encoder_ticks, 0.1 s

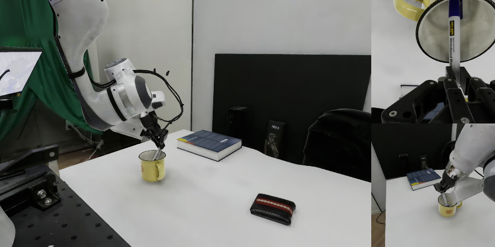R joints 58 68 -23 -102 -4 190 50, 574 375 113, 48 5 -87, -11 99 0, 14. Camera 46 -265 441, 69 67 -28, 69 -72 0
2706,2819,1783,890,2004,4205,2620,14

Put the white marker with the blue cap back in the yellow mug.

2706,2819,1783,890,2004,4205,2620,42
